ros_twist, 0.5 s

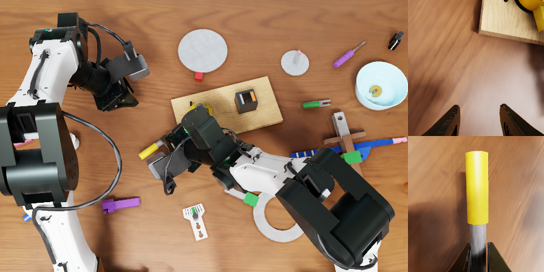R 329 122 34, 38 66 -65, 54 42 73, 11. L 416 204 71, 3 -52 -86, -91 -37 20, 30. Camera 35 35 898, 33 1 -94, 1 -100 0

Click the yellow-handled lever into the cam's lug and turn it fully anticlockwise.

right_twist: {linear: {x: -0.003, y: 0.000, z: 0.004}, angular: {x: 0.00, y: 0.00, z: 0.03}}
right_gripper: {position: 0.000}
left_twist: {linear: {x: 0.000, y: 0.000, z: 0.000}, angular: {x: 0.00, y: 0.00, z: 0.00}}
left_gripper: {position: 0.030}
